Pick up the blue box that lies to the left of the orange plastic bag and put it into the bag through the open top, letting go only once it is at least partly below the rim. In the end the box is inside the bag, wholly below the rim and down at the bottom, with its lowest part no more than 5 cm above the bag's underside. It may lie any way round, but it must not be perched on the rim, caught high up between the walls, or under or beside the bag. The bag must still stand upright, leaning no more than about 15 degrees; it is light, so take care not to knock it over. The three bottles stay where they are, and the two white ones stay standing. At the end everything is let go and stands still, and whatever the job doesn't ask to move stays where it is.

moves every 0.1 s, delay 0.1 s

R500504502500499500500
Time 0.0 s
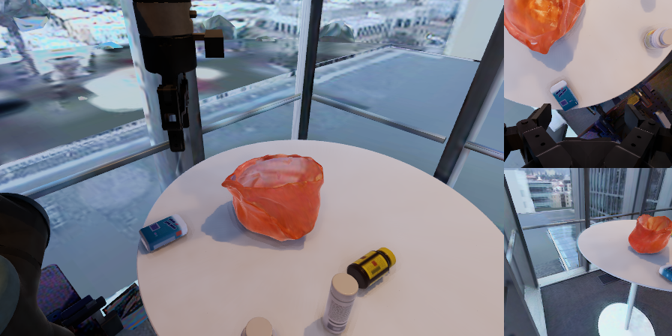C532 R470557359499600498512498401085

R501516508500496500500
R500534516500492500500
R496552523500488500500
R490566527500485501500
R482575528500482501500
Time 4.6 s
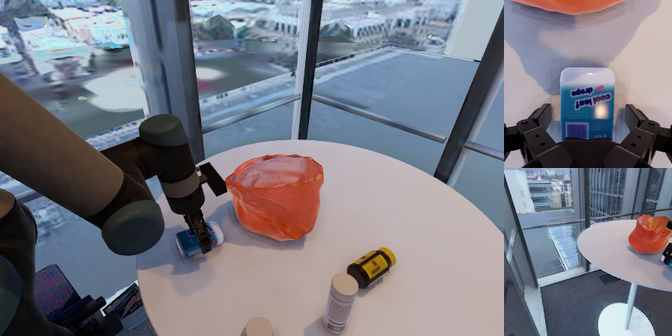C532 R469629370512599507548500412085

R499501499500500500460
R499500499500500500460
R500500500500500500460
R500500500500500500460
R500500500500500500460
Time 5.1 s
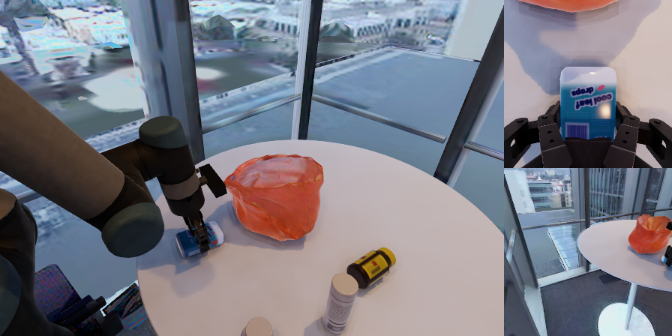C532 R469629370512599507548500412056

R500500500500500500460
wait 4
R499494500
R498488499
R498483499
R499483499
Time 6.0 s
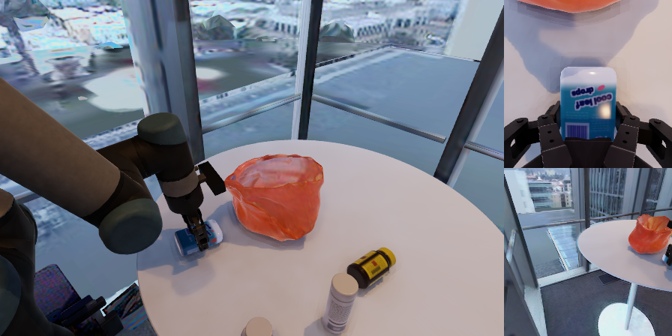C532 R468627370512599507548500412056

R499483500
R500489500
R501494501
R501499501
R501499501
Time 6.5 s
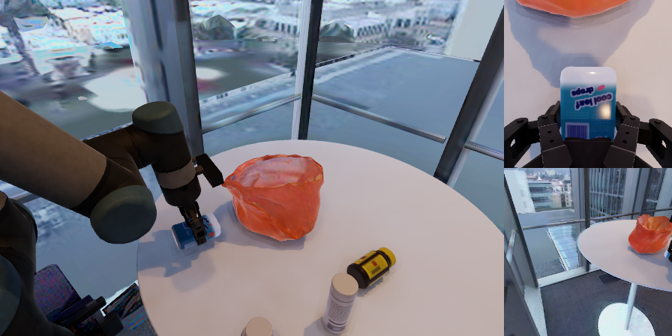C532 R468622370512599507548500412056

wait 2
R501495501500498500490
R503485502500493500490
R504470503499485500490
R504456503499478500490
R501445501499473500490
R496438498500471500490
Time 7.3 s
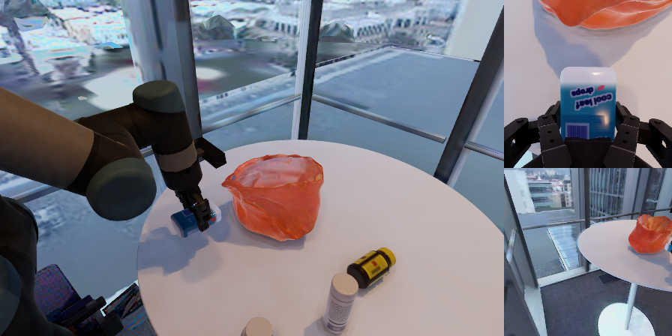C532 R469611371510599508565500424056

R491437495501472500490
R487442493501475500490
R487454492501480500490
R490470494500486500490
R496486497500494500490
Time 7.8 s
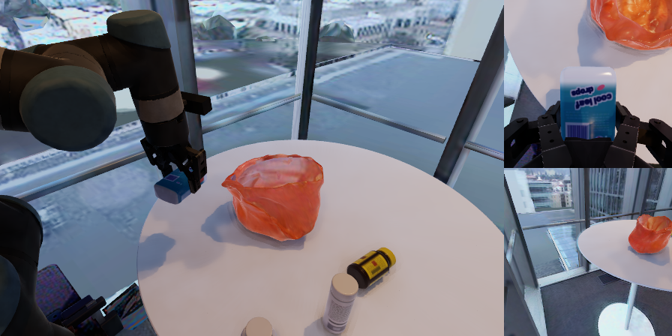C532 R464586368505599512589500454056

R499496500
hold
hold
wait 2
R506497503500498499490
R520492510500492499490
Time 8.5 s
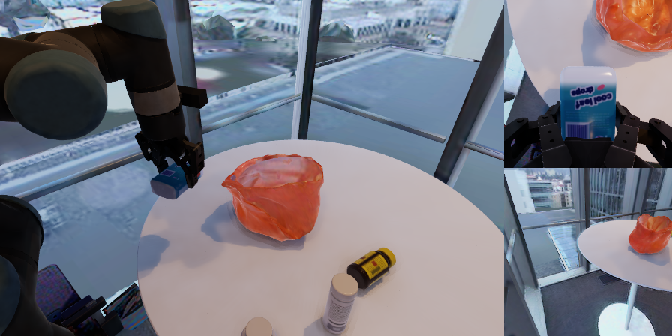C532 R463584368505599512590500457056

R541487520500484500490
R560486529499477501490
R575490536499473501490
R582498539499471500490
R584506538500471500490
